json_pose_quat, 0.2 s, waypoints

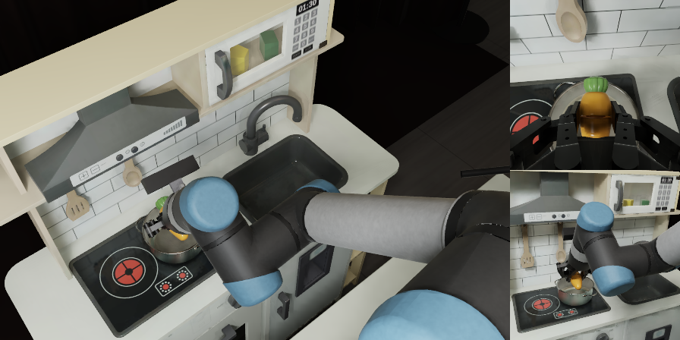R 459 136 78, 58 -5 -81, -8 -100 0, 35. Camera -91 380 914, 50 -40 -77, -62 -78 0
{"arm": {"position": [0.459, 0.136, 0.078], "rotation": [0.014, 0.951, -0.037, 0.307], "gripper": 0.035}}

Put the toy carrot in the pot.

{"arm": {"position": [0.459, 0.138, 0.047], "rotation": [0.013, 0.954, -0.033, 0.297], "gripper": 0.005}}
